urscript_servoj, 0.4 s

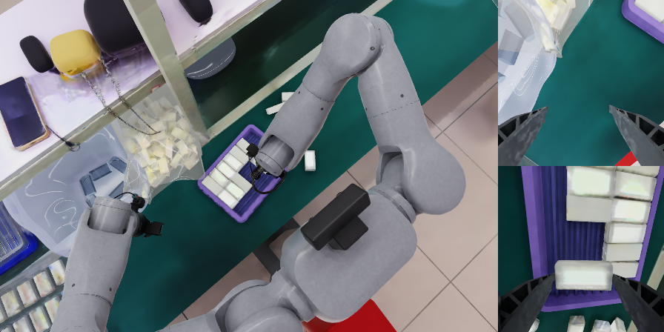R joints 16 -72 -54 -121 77 42 -12, 285 -73 77, 20 0 -98, 96 20 19, 68. L joints -33 -29 64 -103 -66 49 -26, 348 333 132, 0 0 -100, -77 -63 0, 81. Camera 120 124 1089, 18 -15 -97, -64 -77 0
servoj([0.2761, -1.2545, -0.9483, -2.1173, 1.3477, 0.7369, -0.2073]) # right
rq_move(45) # right
servoj([-0.5702, -0.5003, 1.1218, -1.8052, -1.1554, 0.8466, -0.4564]) # left
rq_move(4) # left

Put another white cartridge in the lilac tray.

servoj([0.1669, -1.2987, -0.8037, -2.0412, 1.4066, 0.8253, -0.2475]) # right
rq_move(79) # right
rq_move(1) # left
